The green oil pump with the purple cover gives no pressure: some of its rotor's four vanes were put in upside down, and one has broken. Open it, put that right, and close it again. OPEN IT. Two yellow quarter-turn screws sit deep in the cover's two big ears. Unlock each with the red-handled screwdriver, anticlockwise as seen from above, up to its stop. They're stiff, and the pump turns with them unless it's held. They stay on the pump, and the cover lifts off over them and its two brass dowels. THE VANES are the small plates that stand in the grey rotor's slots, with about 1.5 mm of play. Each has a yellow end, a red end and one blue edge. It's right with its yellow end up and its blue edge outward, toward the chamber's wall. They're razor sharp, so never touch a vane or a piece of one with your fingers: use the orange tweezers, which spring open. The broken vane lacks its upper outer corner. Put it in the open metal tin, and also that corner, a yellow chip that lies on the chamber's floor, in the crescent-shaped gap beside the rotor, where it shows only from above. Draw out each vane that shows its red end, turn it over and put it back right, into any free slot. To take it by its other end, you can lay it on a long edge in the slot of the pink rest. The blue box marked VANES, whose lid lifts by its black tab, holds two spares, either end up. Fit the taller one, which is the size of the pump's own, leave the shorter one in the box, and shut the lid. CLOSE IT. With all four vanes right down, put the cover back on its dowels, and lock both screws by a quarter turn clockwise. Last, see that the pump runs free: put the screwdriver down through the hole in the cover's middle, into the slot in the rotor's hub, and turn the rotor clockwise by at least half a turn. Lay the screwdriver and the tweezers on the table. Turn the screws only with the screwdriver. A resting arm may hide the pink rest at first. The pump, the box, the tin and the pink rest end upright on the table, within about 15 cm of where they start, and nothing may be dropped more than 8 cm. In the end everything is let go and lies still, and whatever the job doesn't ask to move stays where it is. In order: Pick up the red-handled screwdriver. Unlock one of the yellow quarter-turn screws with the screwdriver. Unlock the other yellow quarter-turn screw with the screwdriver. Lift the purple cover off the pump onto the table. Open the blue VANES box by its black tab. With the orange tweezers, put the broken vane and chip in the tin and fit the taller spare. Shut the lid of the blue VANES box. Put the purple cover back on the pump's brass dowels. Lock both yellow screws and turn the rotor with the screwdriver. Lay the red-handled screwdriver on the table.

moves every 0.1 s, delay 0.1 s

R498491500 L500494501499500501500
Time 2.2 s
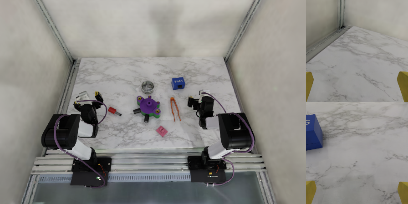C559 R575723388507547588600498493093 L409707383464514592592486538093

R497481500 L499488501498501501500
R486476502497501503479 L501486506493504506487
R474470506496502505479 L503483512489507510487
R463473508493504507470 L504489517485509513482
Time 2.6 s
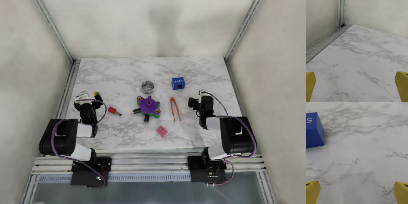C559 R571718388505549587600499495073 L409705384465517592593491537081

R462481503489506507481 L505496516482510514488
R473489498489508506490 L505502511483509512494
R475489493489510504500 L505501509485509511494
R474488491490510503500 L504496508487509511494
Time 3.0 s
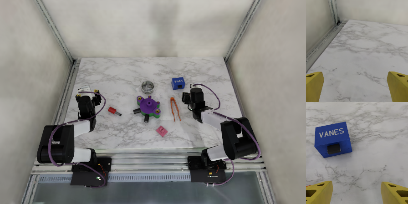C559 R558714390502557582600504494055 L410706388470530591595507529068

R466485491490510503500 L504491509488509511500
R478488493493509502500 L502488508493508508500
R481492490493510501500 L502488507493508508500
R480496486492510499500 L502489506492509508500
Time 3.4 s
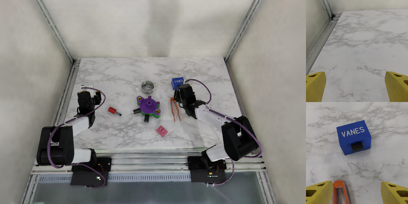C559 R547709388503562578599507491055 L411707389474539589596517520065

R470492485492510498500 L504486509491510509500
R477491489495508498500 L503483508494508507500
R481492487497509497500 L503485506494509507500
R482493483497510495500 L503487505492509508500
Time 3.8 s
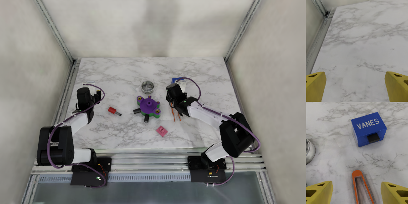C559 R535706384505566575599507488055 L413707391478546586596525511065

R474491481498509494500 L503486506492510509500
R481490485499508496500 L503484506495509507500
R485492483501508495500 L503488504494509506500
R485493480502508494500 L503491503492510506500
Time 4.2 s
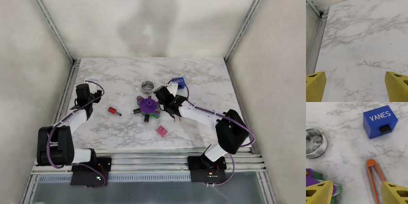C559 R525704379508567573599504485055 L414706391482552583595532500065

R476492477503507493500 L503489504491511507500
R482493483503506494500 L502489505493510506500
R486494482505507494500 L503493503492510506500
R487495479506506493500 L503498502490511506500
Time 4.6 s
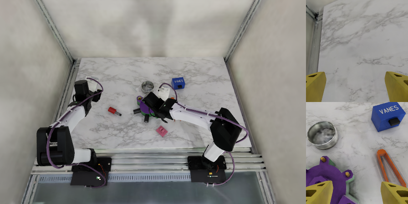C559 R515704372511566574599502484055 L415704392486557581592537490065

R479494475508505493500 L504498502489513506500
R484494481507504494500 L503498502491510504500
R487495481509504495500 L504498500491511504500
R488496479511504495500 L505499499490512504500
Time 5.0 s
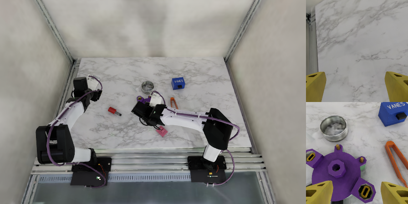C559 R506704364511562578599501485055 L416704392490564576589540477065

R481496474512502494500 L505498500489513505500
R485495479510502495500 L503497500492511504500
R487497481511502496500 L504498499492512503500
R488500480513502496500 L505500497490513503500
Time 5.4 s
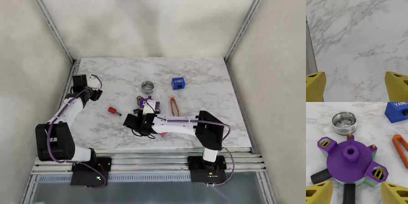C559 R498706356510556582599501488055 L417704392495570571584541465065

R483504475514500495500 L505499498489514503500
R487502479512499495500 L505498498492512502500
R496510489510501496500 L505499495491513502500
R502519498509503497500 L506501493489515501500
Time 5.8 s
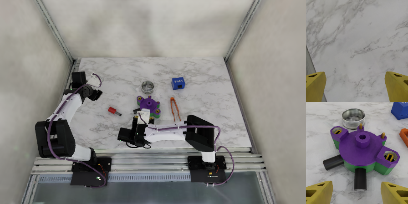C559 R491710347507550586600501491055 L418705391500576565578540453065

R503527501508503496500 L507499495489516501500
R505533501506502496500 L509499492488519501500
R505531501505501497500 L511501488486522500500
R503518501505501498500 L512503485485524499500
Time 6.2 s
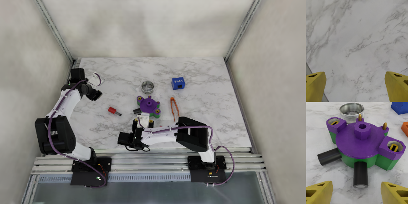C559 R492720348510548587599499489055 L420704390507582556569537437065

R502508501505501498500 L513504482484525498500
R503501501505501498500 L514505479484527496500
R504498500505500497500 L516504477484528495500
R505499500505500496500 L516504475485528493500
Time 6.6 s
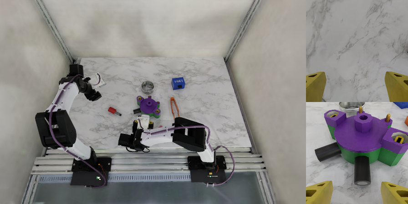C559 R491722348509548587599502489055 L422705387518589542552527419065

R506499500505501495500 L518504473485528491500
R506499500504501496500 L518503472486528489500
R505500500502500496500 L519502472487527487500
R505499500501500496500 L519501471488527485500
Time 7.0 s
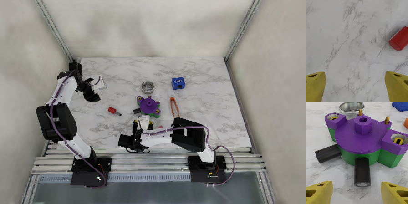C559 R491722348510544589599502488055 L425707383532591526531516406065

R504500499500500497500 L520500470488526483500
R504501499 L521498471489526480500
R502501499 L521497470490525479500
R501501500 L521497471491523476500
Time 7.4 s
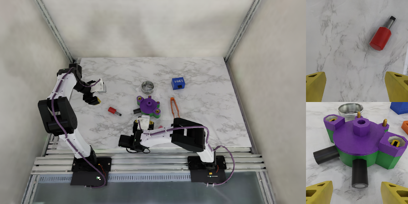C559 R492721348511543590599499488055 L429709378547588510509507401065

R501501500 L521497471492522475500
L518505476493516479500
L515511481494511483500
L513514484495506487500
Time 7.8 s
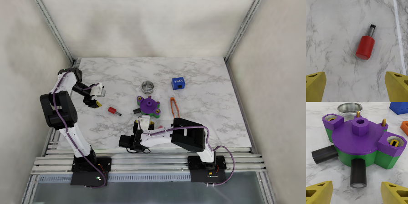C559 R492722348511543589599499488055 L432713374559581499491504400065

L510516484494504489500
L508512488494502491500
L506510493495501492500
L506509493496500492500
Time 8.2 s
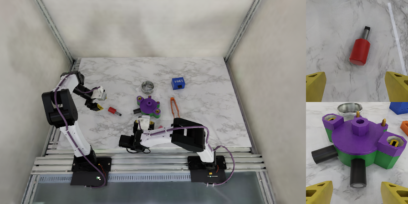C559 R492722348511543589599498488055 L433717373562578495487504401065

L506509492495499493500
L505509491494499493500
L505508492494498493500
L505508491494499493500
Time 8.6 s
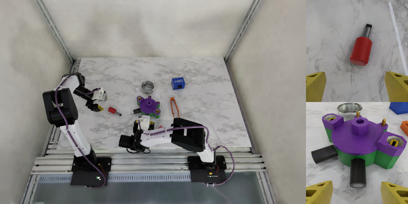C559 R492722348511543589599498488055 L433721373562578495487504401065

L505507490494499493500
L505504491494499493500
L506501491494498493500
L506499491494498494500
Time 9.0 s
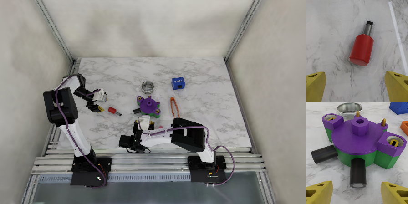C559 R492722348511543589599498488055 L433723373563578495487504401065

L506499490494498494500
L506498490494498494500
L506498489494498493500
L505497490494499494500
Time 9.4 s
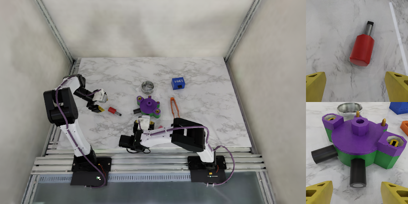C559 R492722348511543589599498488055 L433723373564577496487505401065

L504498491494499496500
L503498492495500497500
L502498494497500498500
L501499496
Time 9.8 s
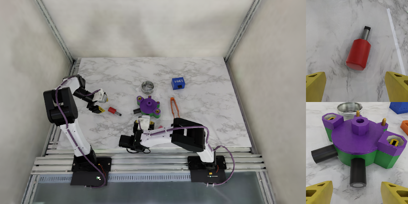C559 R492722348511544589599498489055 L434722371567574493489501401065

L500500498
hold
hold
hold
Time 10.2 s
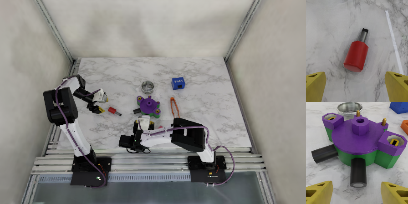C559 R492722348511544589599499489055 L434722371567574493489500401065

R501508504 L506510499500503501500
R502515508 L512518499500505501500
R502516507 L513518500500505501500
R501516510 L514519503503505501500
R501516512 L513517506505505502500
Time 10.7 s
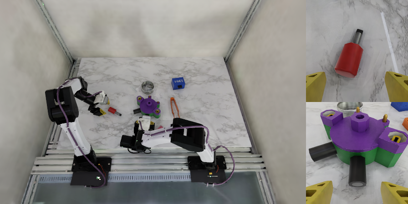C559 R493724349509544590599500489054 L437726368568572487486496401065

R501518512500499498500 L512516507505504502500
R501517511 L511515509505504502500
R500513509 L508512509505503502500
R499511508 L508511508505502501500
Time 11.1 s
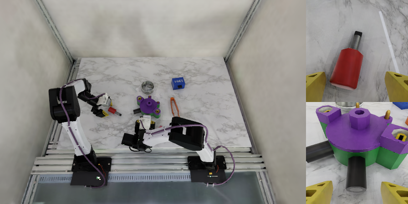C559 R493728351509543590600500490054 L439730368567573486483497402065

R500510509 L508510507504501501500
R501511510 L509511507504501501500
R502512510 L510511508504501501500
R502511509 L509509508504500501500
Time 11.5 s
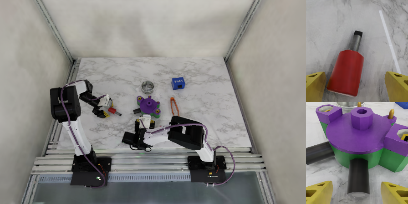C559 R493729353509543590600500490054 L441733367567573486482497402065

R502510506 L507507508504500501500
R501508504 L506504509503499501500
R501507503 L505503509503499501500
R502508503 L505502508503500501500
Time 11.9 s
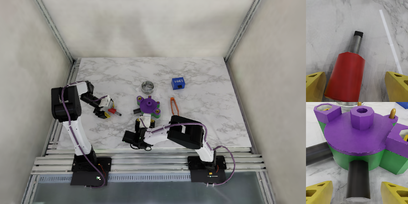C559 R493730354509543590600500491054 L441734367567573486482498402065

R502508503 L505502508503500501500
R502506503 L504502507
R501503502 L502501505
L500501504
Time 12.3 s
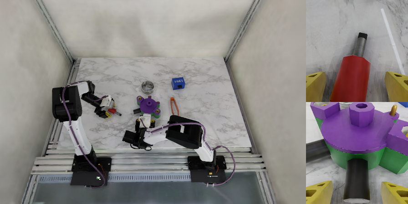C559 R494731355510544589600498490054 L442734369567574487481500402065

L500500502
hold
hold
hold
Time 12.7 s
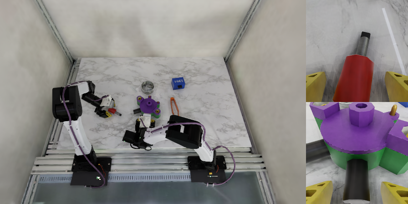C559 R494731355510544589600498490054 L442734369566574488482500402065

R500500500500500501460 L500499500500500500460
R500500500500500501460 L500499500500500500460
R500500500500500500465 L500499500500500500475
R500500500500500500475 L500499500500500500491
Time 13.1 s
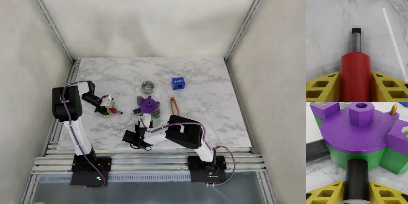C559 R494732355510544590600498490026 L442734369567574488482501402030

R500500500500500500475 L500499500500500500491
R500500500500500500475 L500499500500500500491
R499500500500503500490 L501488500499499501490
R497500500500505500490 L503477500
R494499501500508501490 L507470502494493503490
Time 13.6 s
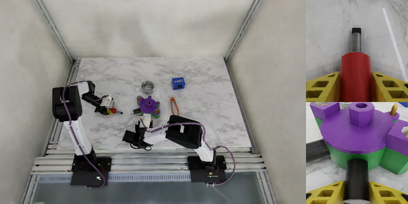C559 R493732355511543589599498489026 L443734369566574488482500402030

R493499501500510501490 L510464505489488504490
R494499500500511501490 L511462507486483506490
R495499500500512500490 L511463507484480507490
R496499499500512500490 L511465505483478507490
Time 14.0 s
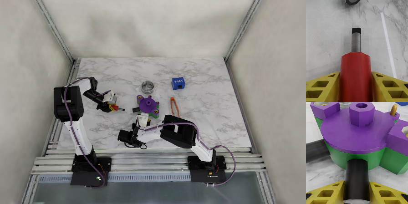C559 R490732356519543588598498480026 L447728372565575487494487401030

R498499499500513500490 L511467505482478508490
R500499498500511500490 L511467505482477508490
R502499497500510500490 L510467506483477509490
R504499497499507500490 L509469504483477509490
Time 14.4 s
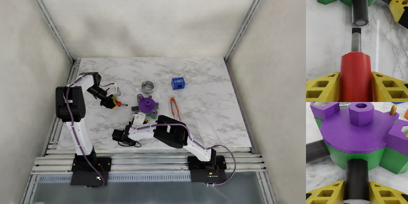C559 R488732357528543586595499470026 L452722375564576485515469406030

R505499497499505500490 L509469504484477509490
R505499497499504499490 L510469504484476509490
R505499497499503499490 L510470504485476509490
R505499497499503499490 L510470505485476509490
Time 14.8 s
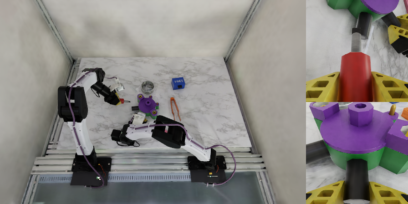C559 R488732357530543585595499468026 L457717377562577484537454419030

R505499497 L510470505486476509490
R504499497 L510470505487476509490
R503499498 L510471504487476509490
R501499498 L510472504487476509490
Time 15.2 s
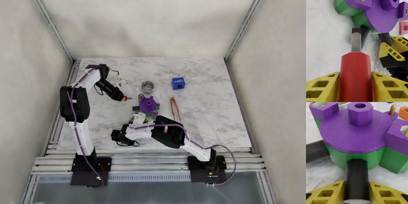C559 R489731357531543585594499465026 L462713378560578484556444438030

L510472505489477508490
L510474505489476508490
L510476504488476508490
L510476504489476508490
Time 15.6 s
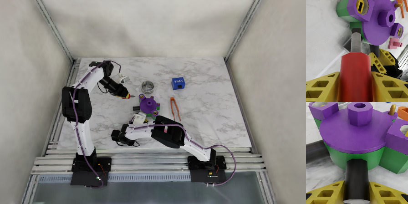C559 R489731356532543584594499465026 L467709379558580484570441461030

L510477505490477508490
L511479505490476508490
L511480505489476508490
L512482505489475507490
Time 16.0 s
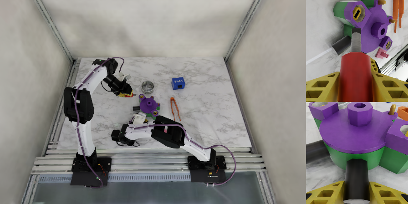C559 R489731356532543584594499465026 L472705380557581484580441486030

L512483506489475507490
L511486505489475507490
L511487507491476507490
L511488506490475507490
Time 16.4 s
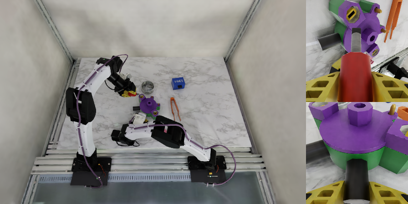C559 R489731356532543584594499465026 L477702379556581484583446513030

L512488507491475507490
L513488509492475506490
L513488510493476506490
L513488510493475505490
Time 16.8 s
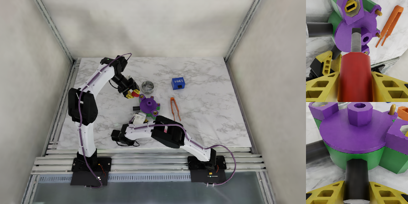C559 R489731356532543584594499465026 L482701378555582483580455539030

L514488512493474505490
L515489511493474505490
L517487512494474505490
L517488512494473504490
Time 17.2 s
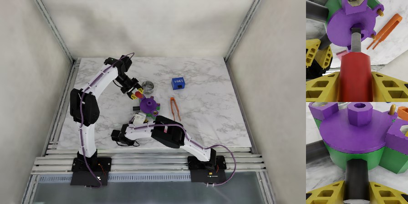C559 R489731356532543584594499465026 L487700376554582483571467562030

L517489512494473504490
L516490512494473504490
L516489511494473504490
L517488511494472503490
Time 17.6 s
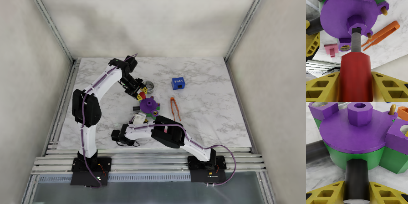C559 R489731356532543584594499465026 L493699375554583483555481581030

L517488511494472503490
L514493512497476502490
L510497512500481501490
L507500512502485501490
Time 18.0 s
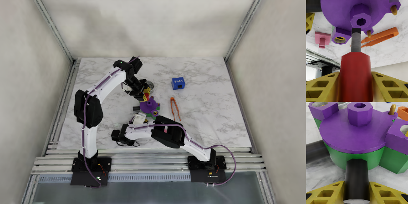C559 R489731356532543584594499465026 L498700374554583484537494593030

L503502511504490501490
L503499511506494501490
L502499510507497501490
L502499510507498501490
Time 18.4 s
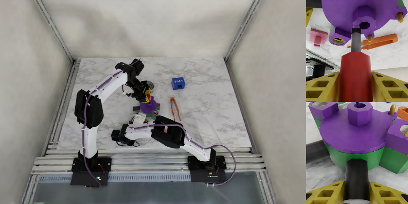C559 R489731356532543584594499465026 L499703373554583484531498595030

L502502508506499501490
L501502508506499502490
L500502509506499502490
L499501510506499501490
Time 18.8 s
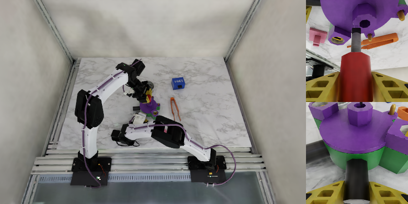C559 R489731356532543584594499465026 L500703373554583484531498595030

L499501511506499501490
L499501511506499501490
L499501511507499501490
L499501510506499501490
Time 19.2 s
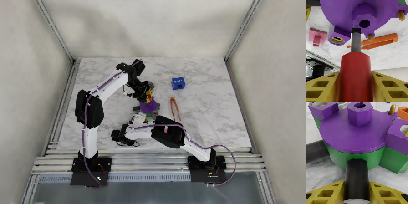C559 R489731356532543584594499465026 L500703374553583485531497595030

L499501507504499501490
L499499504
L499498502
L499498500
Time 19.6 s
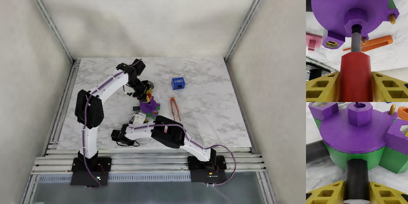C559 R489731356532543584594499465026 L500704376553584489530494595030

L499498500
L500498500
L500498499
L500498499
L500498499
L500498499
L500498499
L500498499
L500498500
L500498500
L500498500
L500498500
L500498500
L500498500
L500498500
L502499500500500498490
L504500500
L504500499
L503500499
L503500499
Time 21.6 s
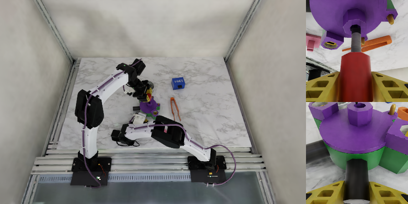C559 R489731356532543584594499465026 L500704376553584489530494595030

L503500499
L503500499
L503500499
L502500498
L502500498
L502500498
hold
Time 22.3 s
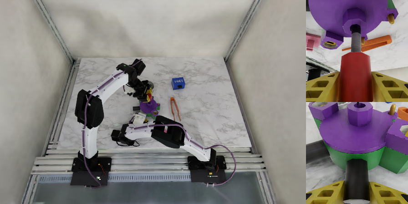C559 R489731356532543584594498465026 L500704376553584489529494595030

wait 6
L500500500
L500500501
hold
hold
L500503501499500500490
L500506501
L500508501498500501490
L500512501497500501490
L500514501497500502490
L500517501496500502490
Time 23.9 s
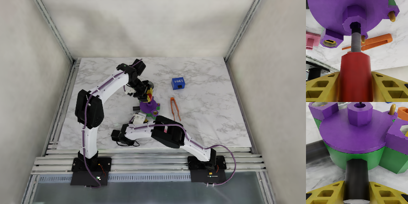C559 R489731356532543584594498465026 L501704375554583488530494595030

L500520501495500503490
L500522501495500503490
L500524502494500503490
L500525502494500504490
L500526502494500504490
L500524502495500503490
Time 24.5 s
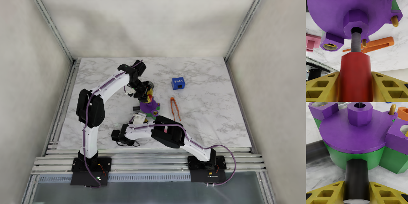C559 R489731356532543584594498465026 L501707376553584486530497595030

L500522502495500503490
L500522502495500503490
L500524502494500503490
L500522502495500503490
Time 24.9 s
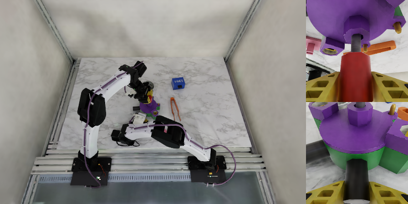C559 R489731356532543584594498465026 L501710376552584485530499595030

L500518502496500502490
L500514502497500502490
L500513502497500502490
L500513502497500502490
L500513502497500502490
